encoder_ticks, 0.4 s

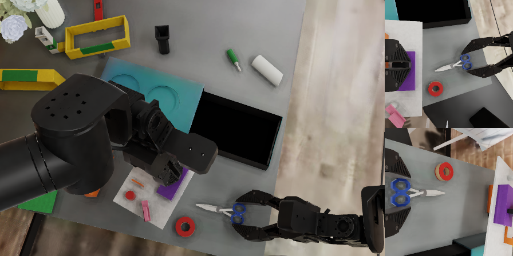R joints -48 -73 84 -146 -56 33 -5, 266 -36 39, 22 67 -71, 95 -32 0, 48. L joints 60 132 65 -123 34 30 -68, 349 100 173, -11 -17 -98, -81 59 -1, 8. Camera 197 81 901, 31 -4 -95, -12 -99 0
1501,1213,3001,388,1405,2423,1993,48,2731,3549,2787,652,2438,2391,1277,8

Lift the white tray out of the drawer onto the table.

1501,1213,3001,388,1405,2423,1993,37,2770,3532,2749,726,2264,1939,1159,0
